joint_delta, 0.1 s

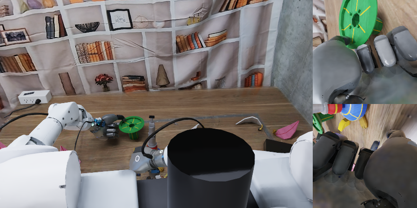R joints -25 -44 -71 -123 -76 5 38, 393 58 43, 33 -16 -93, -54 -84 -5, 24, tips -31 -155 226, -28 -185 226, -7 -148 128, 12 -151 122, 32 -151 116. L joints 13 30 41 -56 -58 47 -6, 691 123 68, 28 -95 -14, 18 20 -96, 8, tips -35 159 225, -37 174 226, -12 147 136, 10 150 133, 29 151 125. Camera -204 71 813, 80 -8 -59, -10 -99 0

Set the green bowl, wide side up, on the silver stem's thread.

R500500500500500500500502t500500500 L499500501501500499499492t500500500i500500500
